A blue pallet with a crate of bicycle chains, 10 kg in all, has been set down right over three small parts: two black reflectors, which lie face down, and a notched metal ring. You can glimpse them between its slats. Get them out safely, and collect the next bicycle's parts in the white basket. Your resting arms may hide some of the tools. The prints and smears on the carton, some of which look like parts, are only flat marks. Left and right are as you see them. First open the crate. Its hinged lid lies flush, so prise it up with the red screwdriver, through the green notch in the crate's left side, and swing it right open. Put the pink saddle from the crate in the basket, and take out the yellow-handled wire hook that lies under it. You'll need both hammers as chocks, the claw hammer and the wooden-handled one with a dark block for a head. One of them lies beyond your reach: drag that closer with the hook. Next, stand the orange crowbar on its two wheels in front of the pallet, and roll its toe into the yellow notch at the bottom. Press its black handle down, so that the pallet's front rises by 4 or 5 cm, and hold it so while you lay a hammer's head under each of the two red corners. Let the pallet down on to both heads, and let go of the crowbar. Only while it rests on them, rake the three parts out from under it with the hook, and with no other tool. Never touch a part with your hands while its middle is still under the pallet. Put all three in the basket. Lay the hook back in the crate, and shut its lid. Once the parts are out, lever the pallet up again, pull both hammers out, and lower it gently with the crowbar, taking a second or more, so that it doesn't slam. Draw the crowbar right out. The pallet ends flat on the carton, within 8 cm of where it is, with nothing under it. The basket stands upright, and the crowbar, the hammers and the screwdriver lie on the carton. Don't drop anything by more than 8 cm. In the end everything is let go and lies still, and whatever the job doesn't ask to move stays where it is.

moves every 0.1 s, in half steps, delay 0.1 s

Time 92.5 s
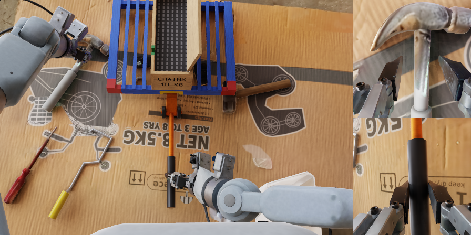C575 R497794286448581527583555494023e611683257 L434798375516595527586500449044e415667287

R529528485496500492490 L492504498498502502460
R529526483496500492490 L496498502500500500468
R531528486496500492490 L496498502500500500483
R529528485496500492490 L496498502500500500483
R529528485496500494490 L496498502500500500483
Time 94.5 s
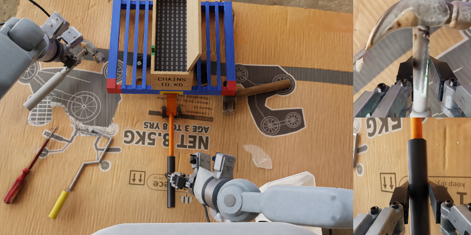C575 R497794286448581527583556494023e611683257 L430794368517596521571503430019e407659287

R531526486496500492490 L494496468498538506490
R531528486496500492490 L494498466498538506490
R531528486496500492490 L502496466498540504490
R531526486496500492490 L498498464498540506490
R531526486496500492490 L496498466498538506490
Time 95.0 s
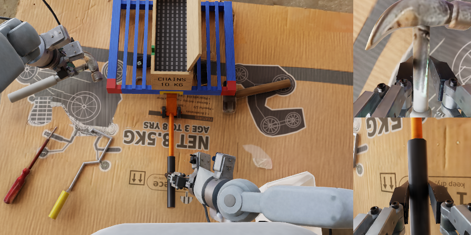C575 R497794286448581527583556494023e611683257 L429793359519597513541504409019e405655288

R531528486496500492490 L498498466498538504490
R531528486496500492490 L502498466498538506490e490492497
R531526486496500492490 L502498468498538506490e492492498
R531526486496500492490 L522502465498530502490
R531528486496500492490 L530508459498522502490
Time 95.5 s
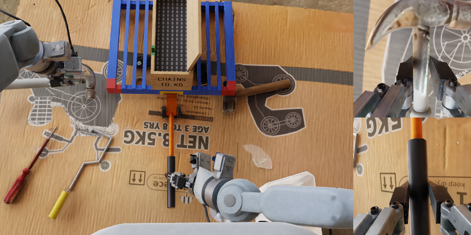C575 R497794286448581527583556494023e611683257 L428793351517598505508504400019e403652288

R531528486496500492490 L546516458500512500490
R531526486496500492490 L552518465
R531526486496500492490 L543514472
R531528486496500492490 L539512482
R531528486496500492490 L538510494
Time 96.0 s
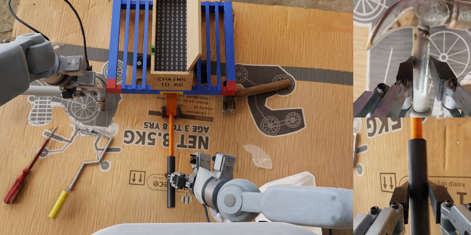C575 R497794286448581527583556494023e611683257 L436795344516599504500504400019e403651288

R531526486496500492490 L540508498
R531526486496500492490 L530506498
R531528486496500492490 L520506503
R531528486496500492490 L514506507
R531526486496500492490 L513504511
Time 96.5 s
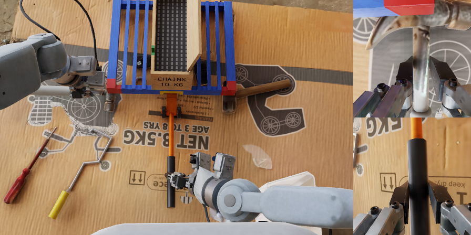C575 R497794286448581527583556494023e611683257 L442796345516599504500504400019e406652289

R531526486496500492490 L511504511
R531528486496500492490 L511504511
R531528486496500492490 L510506509
R531528486496500492490 L508504502
R531528486496500492490 L506504498
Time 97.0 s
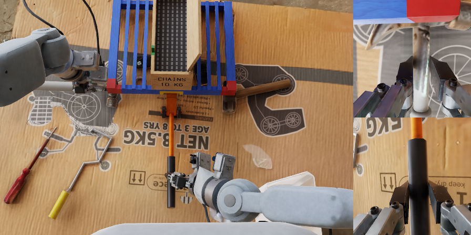C575 R497794286448581527583556494023e611683257 L443796348516599504500504400019e409654291

R531528486496500492490 L506504496
R531528486496500492490 L506504496
R531526486496500492490 L508504494
R531526486496500492490 L508504494
R531528486496500492490 L506502496
R531528486496500492490 L504500498
R531528486496500492490
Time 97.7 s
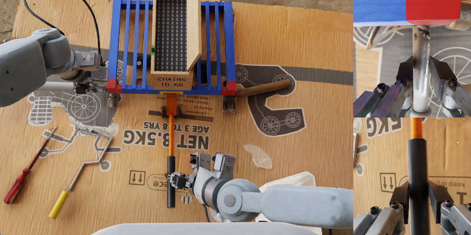C575 R497794286448581527583556494023e611683257 L444797348517599504500504400019e409654291

R531528486496500492490
R531526486496500492490
R531528486496500492490
R531528486496500492490 L500500500500500500523
R531526486496500492490 L500500500500500500523
R531526486496500492490 L500500500500500500519
